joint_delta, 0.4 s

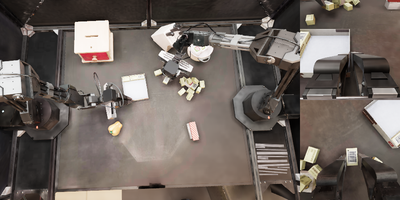R joints -36 20 16 39 60 -119, 141 -75 49, -47 33 -82, 50 86 6, 19. L joints 10 14 66 4 -53 1, 54 95 28, 10 -90 -42, -99 -11 1, 1. Camera -146 15 917, 22 -1 -98, -4 -100 0

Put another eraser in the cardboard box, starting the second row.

R594481497486336729486 L500500500500500500499
